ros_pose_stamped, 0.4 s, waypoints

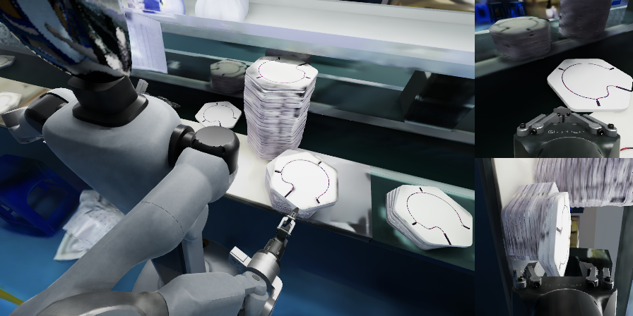R 81 -428 173, 94 -23 -25, 25 -5 97, 69. L 567 269 96, 70 -44 -56, -53 -85 0, 0. Camera -290 -377 833, 62 23 -75, 34 -94 0
right_pose: {position: {x: 0.0809, y: -0.4281, z: 0.1733}, orientation: {x: 0.619, y: 0.492, z: 0.373, w: 0.485}}
right_gripper: {position: 0.0694}
left_pose: {position: {x: 0.5666, y: 0.2693, z: 0.0961}, orientation: {x: 0.848, y: -0.243, z: 0.453, w: 0.131}}
left_gripper: {position: 0.0000}

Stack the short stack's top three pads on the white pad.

right_pose: {position: {x: 0.1337, y: -0.3877, z: 0.1355}, orientation: {x: 0.591, y: 0.390, z: 0.392, w: 0.587}}
right_gripper: {position: 0.0697}
left_pose: {position: {x: 0.5664, y: 0.2691, z: 0.0960}, orientation: {x: 0.848, y: -0.243, z: 0.452, w: 0.131}}
